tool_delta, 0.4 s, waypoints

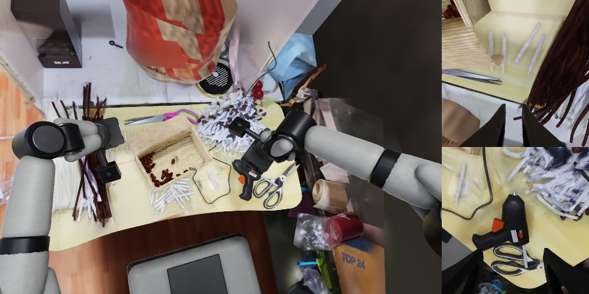R 262 677 190, 0 100 0, 60 0 80, 59. L -128 705 231, 9 94 33, -93 20 -31, 15. Camera 806, 23 93 30, 97 -24 0

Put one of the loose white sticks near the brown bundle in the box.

R500500500500500500502 L508495514486504518501
